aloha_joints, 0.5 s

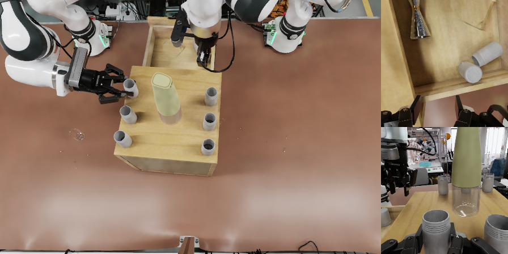R joints 33 -6 -17 -134 88 116 -123, 478 -173 383, 7 97 -24, 100 -8 -3, 40. L joints -26 6 -28 -100 0 99 52, 340 80 353, -12 5 -99, -95 28 13, 54. Camera 854 37 1046, -34 -2 -94, 0 100 -2
[-0.447, 0.112, -0.492, -1.743, -0.001, 1.728, 0.905, 0.61, 0.570, -0.112, -0.305, -2.333, 1.544, 2.020, -2.143, 0.45]

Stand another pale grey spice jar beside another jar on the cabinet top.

[-0.682, 0.292, -0.551, -1.639, 0.350, 1.520, 0.593, 0.61, 0.565, -0.126, -0.316, -2.334, 1.597, 1.983, -2.190, 0.01]
